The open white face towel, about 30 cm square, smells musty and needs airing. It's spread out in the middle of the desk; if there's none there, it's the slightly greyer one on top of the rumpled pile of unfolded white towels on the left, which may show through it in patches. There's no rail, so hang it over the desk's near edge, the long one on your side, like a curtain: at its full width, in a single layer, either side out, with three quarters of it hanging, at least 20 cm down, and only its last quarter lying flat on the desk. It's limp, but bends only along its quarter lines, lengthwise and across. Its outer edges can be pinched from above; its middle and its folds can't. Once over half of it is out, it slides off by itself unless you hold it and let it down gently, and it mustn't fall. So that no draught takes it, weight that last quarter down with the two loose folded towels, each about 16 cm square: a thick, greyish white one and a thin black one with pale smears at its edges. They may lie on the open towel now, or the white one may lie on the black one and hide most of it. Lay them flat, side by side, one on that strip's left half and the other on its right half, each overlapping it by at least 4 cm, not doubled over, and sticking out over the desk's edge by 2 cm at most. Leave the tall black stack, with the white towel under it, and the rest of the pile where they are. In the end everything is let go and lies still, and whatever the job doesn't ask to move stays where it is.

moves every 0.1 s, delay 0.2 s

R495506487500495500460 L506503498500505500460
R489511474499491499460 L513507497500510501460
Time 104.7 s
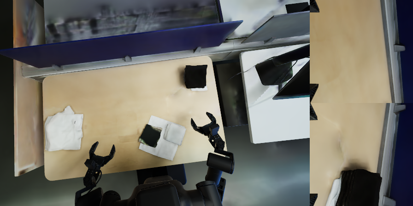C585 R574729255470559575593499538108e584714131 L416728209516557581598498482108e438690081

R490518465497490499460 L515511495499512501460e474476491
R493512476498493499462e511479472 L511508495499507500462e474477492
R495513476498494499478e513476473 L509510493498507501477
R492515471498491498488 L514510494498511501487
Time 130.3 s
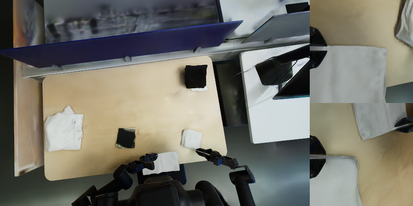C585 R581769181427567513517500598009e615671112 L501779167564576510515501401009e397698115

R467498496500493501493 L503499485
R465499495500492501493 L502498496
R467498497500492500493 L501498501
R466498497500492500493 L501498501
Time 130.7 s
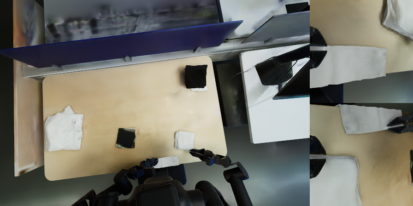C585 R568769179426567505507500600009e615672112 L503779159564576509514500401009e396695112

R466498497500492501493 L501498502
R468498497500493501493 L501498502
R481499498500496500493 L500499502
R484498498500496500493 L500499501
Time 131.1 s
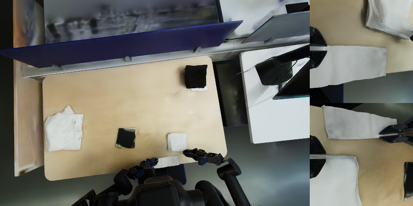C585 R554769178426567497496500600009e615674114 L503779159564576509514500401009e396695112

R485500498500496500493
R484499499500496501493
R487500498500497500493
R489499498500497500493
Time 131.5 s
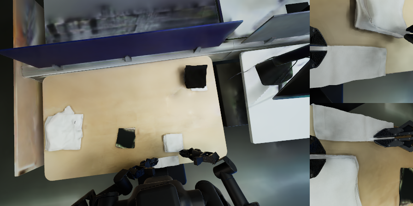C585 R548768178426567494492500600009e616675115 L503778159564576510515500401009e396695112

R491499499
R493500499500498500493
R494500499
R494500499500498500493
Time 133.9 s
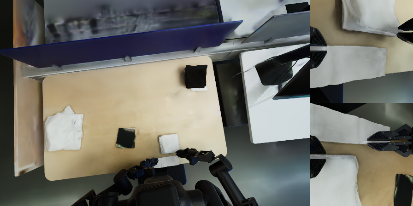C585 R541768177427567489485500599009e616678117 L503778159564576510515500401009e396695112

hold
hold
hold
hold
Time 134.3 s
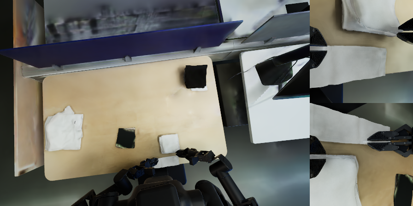C585 R541768177427567489485500599009e616678117 L503778159564576510515500401009e396695112

hold
hold
hold
hold
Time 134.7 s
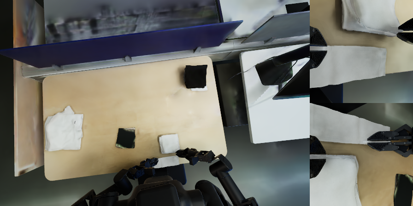C585 R541768177427567489485500599009e616678117 L503778159564576510515500401009e396695112

hold
hold
hold
hold
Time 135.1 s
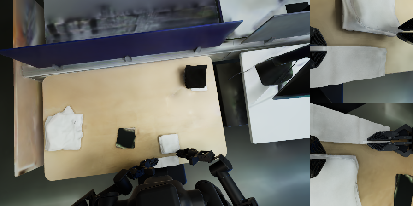C585 R541768177427567489485500599009e616678117 L503778159564576510515500401009e396695112

hold
hold
hold
hold
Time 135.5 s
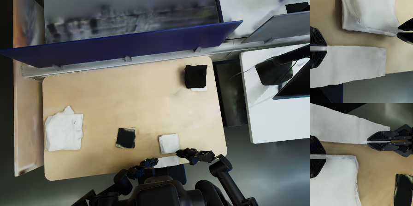C585 R541768177427567489485500599009e616677117 L503778159564576510515500401009e396695112

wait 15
R501500485
R502499470
R503499470
R504500472
R505501473
R505501474
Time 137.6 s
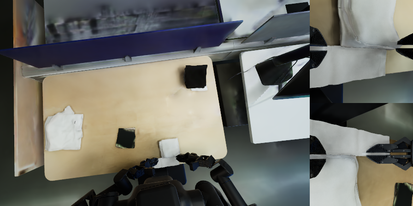C585 R541768167427567489485500599009e615672112 L503778159564576510515500401009e396695112

R504501483
R503503486
R504504488
R503504488
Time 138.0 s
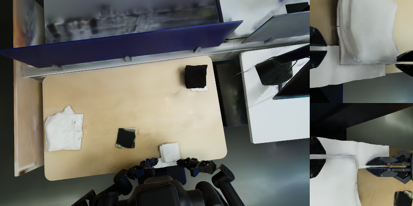C585 R542768159427567489485500599009e613668108 L503778159564576510515500401009e396695112

R502503490
R501502492
R501502493
R501502493
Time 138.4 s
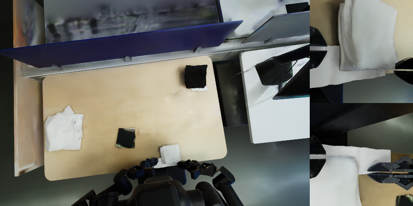C585 R543769155427567489485500599009e612666107 L503778159564576510515500401009e396695112

R502502492
R502502493
R501501496
hold
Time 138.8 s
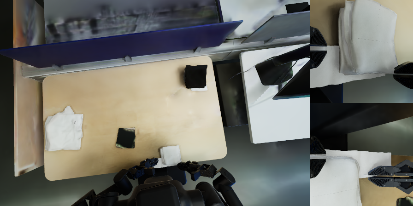C585 R544770152427567489485500599009e612666106 L503778159564576510515500401009e396695112

hold
hold
hold
hold
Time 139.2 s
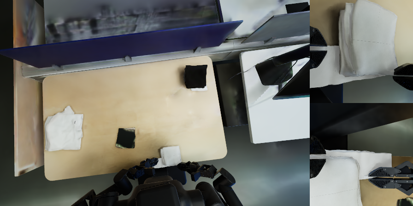C585 R544770152427567489485500599009e612665106 L503778159564576510515500401009e396695112

hold
hold
hold
hold
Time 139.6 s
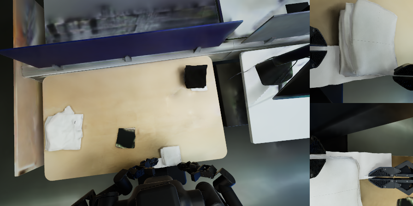C585 R544770152427567489485500599009e612665106 L503778159564576510515500401009e396695112

hold
hold
hold
hold
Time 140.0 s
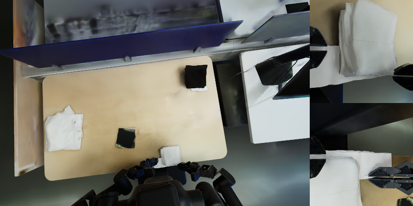C585 R544770152427567489485500599009e612665106 L503778159564576510515500401009e396695112

hold
hold
hold
hold
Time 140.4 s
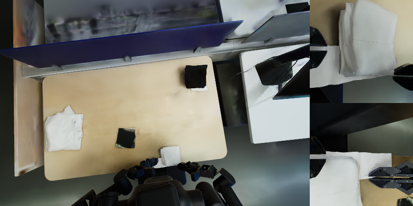C585 R544770152427567489485500599009e612665106 L503778159564576510515500401009e396695112

hold
hold
hold
hold
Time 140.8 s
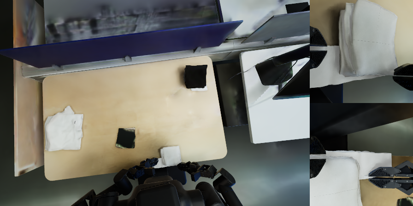C585 R544770152427567489485500599009e612665106 L503778159564576510515500401009e396695112

hold
hold
hold
hold
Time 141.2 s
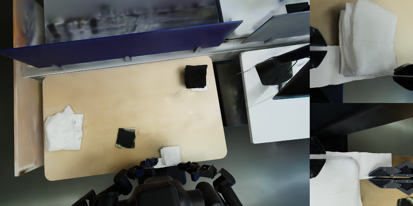C585 R544770152427567489485500599009e612665106 L503778159564576510515500401009e396695112

hold
hold
hold
hold
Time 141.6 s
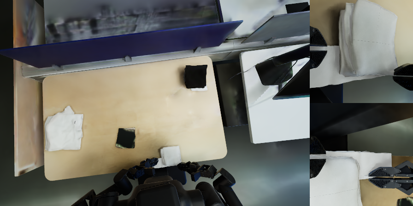C585 R544770152427567489485500599009e612665106 L503778159564576510515500401009e396695112

hold
hold
hold
hold
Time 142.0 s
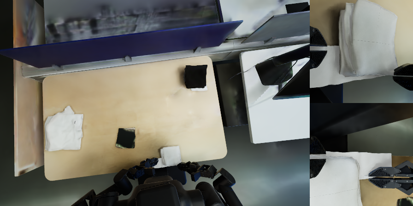C585 R544770152427567489485500599009e612665106 L503778159564576510515500401009e396695112

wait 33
R500500500500500500523 L500500500500500500540
R500500500500500500523 L500500500500500500540
R500500500500500500518 L500500500500500500533
R500500500500500500507 L500500500500500500515
L500500500500500500505
hold
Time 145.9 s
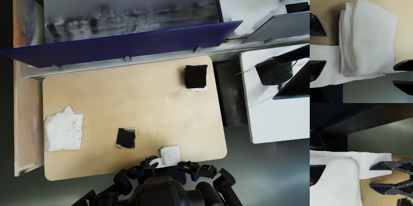C585 R544770152427567489485500599029e612665106 L503778159564576510515500401045e396695112

hold
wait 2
R512492502 L486491498
R524483504 L472482496
R529481503 L464484497
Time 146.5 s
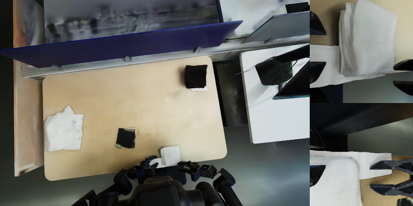C585 R544769152426567489486500599030e612664106 L502778159564576510515500401047e395693112

R526482502 L465488497
R523483501 L466492497
R517478501 L467494503500502500500
R512474500 L465496509500503499500
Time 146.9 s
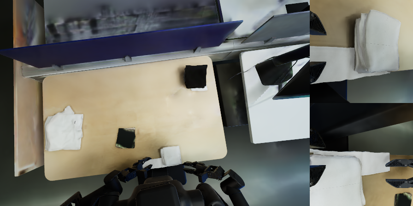C585 R554761153426567490486500599030e614657106 L489772157565576510515500401047e383679118

R509472501 L464498513
R506485500 L465499513501503500500
R502496499 L466498513500503499500
L464500515501503500500
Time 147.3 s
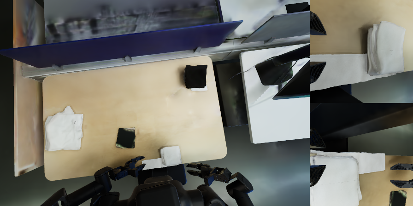C585 R559752154427567489486500599030e614649106 L476769161567574508512500401047e375664130

L465500516501503500500
L464499516500502500500
L465499516501503500500e500480523
L465499514501503499500
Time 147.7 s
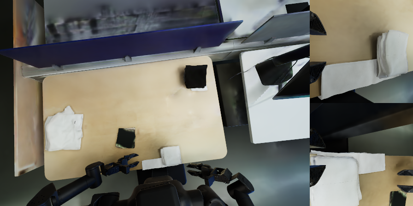C585 R559752154427567489486500599030e614648105 L463768166569573506509499400047e372653142

L465499513500503499500
L465500513
L465499516500502499500
L465498515500503499500
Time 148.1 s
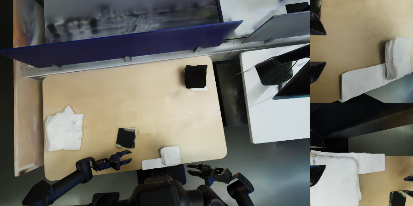C585 R559751154427567489485500599030e614648105 L450766172570571503505500400047e372647148

L465499517501502500500
L466499517501502499500
L468500516501502499500
L472501515501501499500
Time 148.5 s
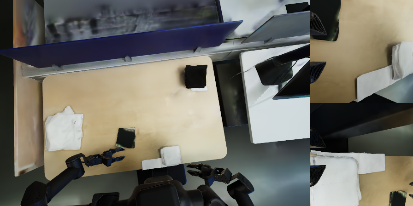C585 R559751154427567489485500599030e614648105 L436765177572569500500499400047e372646148

L480501511
L490509507501500499500
L499513504
L501513505
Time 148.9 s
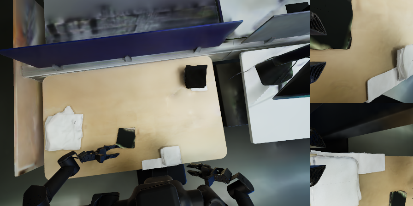C585 R559751154427567489485500599030e614648105 L427766181573568498498500400047e372652143

L500509506501500500500
L500508506
L500506506
L500505504
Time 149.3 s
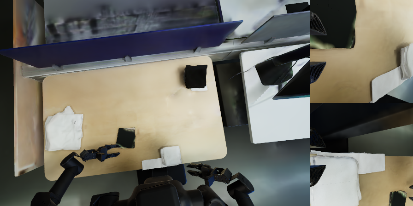C585 R559751154427567489485500599030e614648105 L427770181573568497497499400047e374663134

L500506502500500499500e506516492
L500506502e506517492
L500506503
L500503503
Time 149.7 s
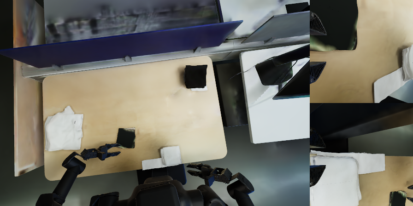C585 R559751154427567489485500599030e614648105 L427773182574567497496500400047e376669130

hold
hold
hold
hold
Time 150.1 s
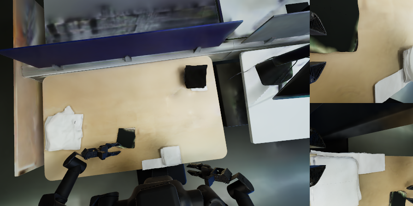C585 R559751154427567489485500599030e614648105 L427774183574567498497500400047e377672128

L500503499
L500504497
L500505497
L500503498
L500504499
L500505499
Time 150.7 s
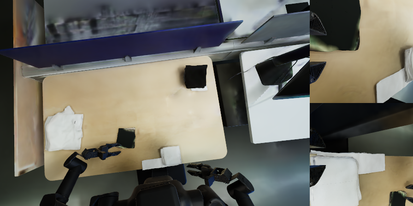C585 R559751154427567489485500599030e614648105 L427775182574567498497500400047e378674128

L501505499
L500503500
L500503500
L500505500
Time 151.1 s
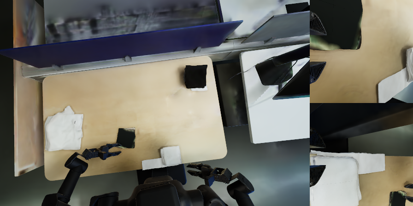C585 R559751154427567489485500599030e614648105 L427777182574567498497500400047e378676127

L500506500
L500504501
L500500500
L500500500500500500500
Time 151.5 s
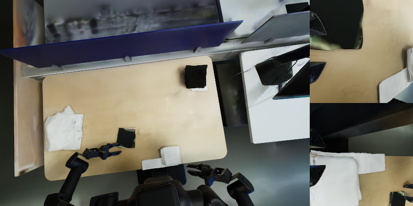C585 R559751154427567489485500599030e614648105 L428778182575567498496501400047e379678127

hold
hold
L500501500500500500460
L500501500500500500460
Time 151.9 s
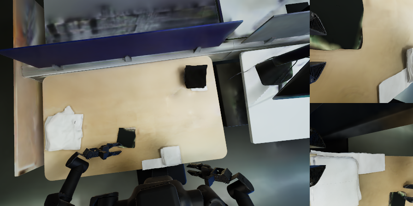C585 R559751154427567489485500599030e614648105 L428778182575567498497501400047e380678127

L500501499500500500462
L499502497499500501480
L499502497499500501491
L499502497499500500491
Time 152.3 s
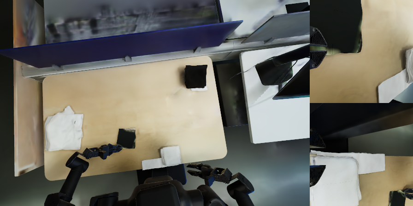C585 R559751154427567489485500599030e614648105 L428778183575566499496502400009e380678127

L499502498499500500491
L499502498
L499502498
L499502498
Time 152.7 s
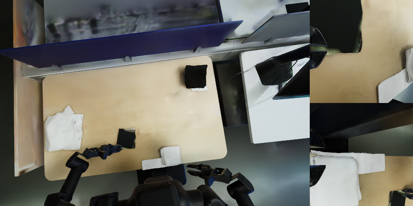C585 R559751154427567489485500599030e614648105 L428778183575566498496501400009e380678127

L499502498
L500500500
hold
hold
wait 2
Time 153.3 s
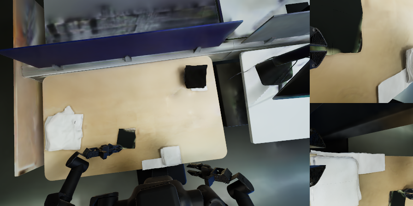C585 R559751154427567489485500599030e614648105 L428778183575566498496501400009e380678127

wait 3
L512490496
L524480493500498500491
L534483489
L537493485499499499491
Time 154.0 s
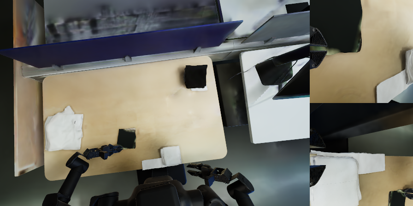C585 R559751154427567489485500599030e614648105 L431776183574567499499501400009e378674127

L537497487
L536496489500498499491
L538496491
L537496489500499499491
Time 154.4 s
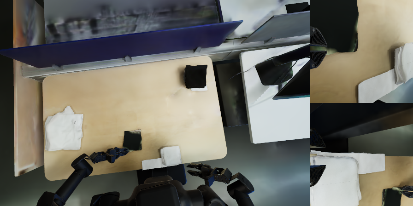C585 R559751154427567489485500599030e614648105 L444774178574567501502500400009e375666129

L538495491501497498491
L538495491501497499491
L538495490500497499492
L538494491500498498492e510516478
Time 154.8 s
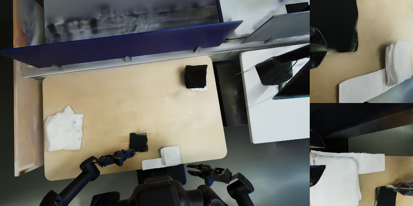C585 R559751154427567489485500599030e614648105 L458774174573568504505501400009e376667127

L538494490501498498492e513518476
L536494491501497498492
L526492481500498498492
L517491472
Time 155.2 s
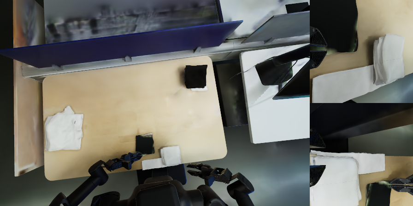C585 R559751154427567489485500599030e614648105 L472773169573568506508500400009e379671120

L510494472
L508497472
L506499473
L506499473
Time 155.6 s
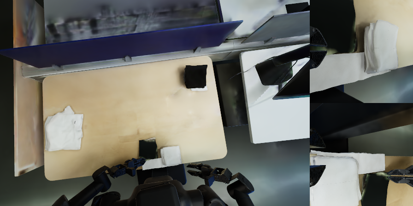C585 R559751154427567489485500599030e614648105 L478771159574567508510501400009e379670118

L504498482
L503500486
L503503489e504501490
L503503490e505502489
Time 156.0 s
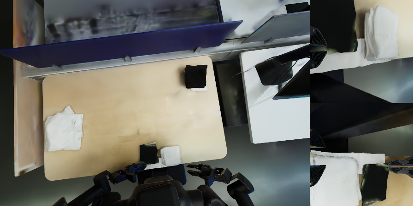C585 R559751154427567489485500599030e614648105 L479772150574567507510500400009e378667118

L503502493
L502501496
L502501496
L502501496
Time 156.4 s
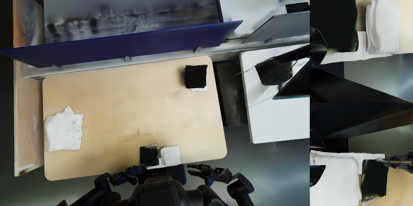C585 R559751154427567489485500599030e614648105 L479773146574567507509500400009e380668115

L502501496
L502500497
L502500498
L502499500
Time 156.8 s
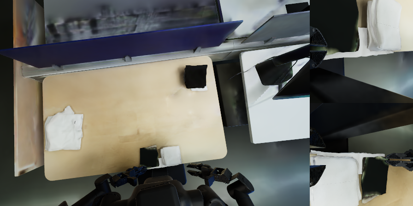C585 R559751154427567489485500599030e614648105 L480774144574567507509500400009e380668114

L502498502
L502498502
L501498502
L501498502
L501499502
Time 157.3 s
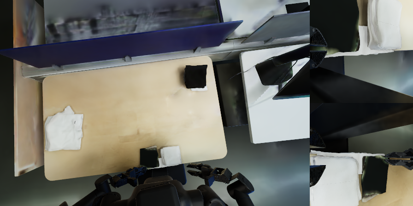C585 R559751154427567489485500599030e614648105 L480774143574567507509500400009e380668114

L501499502
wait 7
L500500500500499500522
L500500500500499500522
L500500499500500500518
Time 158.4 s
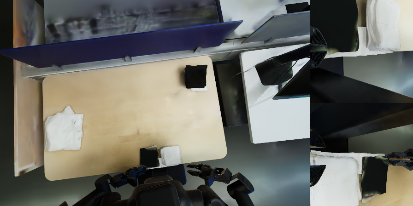C585 R559751154427567489485500599030e614648105 L480774143574567508510500400010e380668114

L500500499500500500507
hold
hold
hold
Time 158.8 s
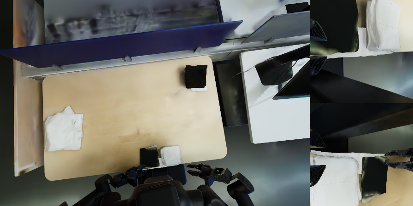C585 R559751154427567489485500599030e614648105 L480774143574567508510500401029e380668114

hold
L488492499
L475483497
L472479494
L484485490499503500500
